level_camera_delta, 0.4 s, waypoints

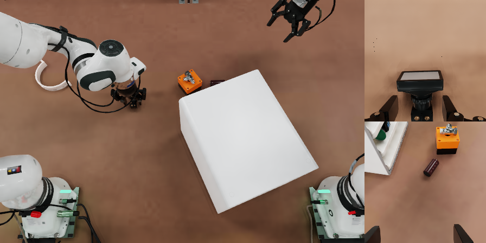R 339 812 688, -48 82 -32, -55 0 83, 89. L -231 996 497, 0 100 -2, 100 0 3, 58. Camera 1019, -2 93 38, 100 2 0

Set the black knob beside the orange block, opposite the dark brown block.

R500500500500500500501 L503503501502498500495
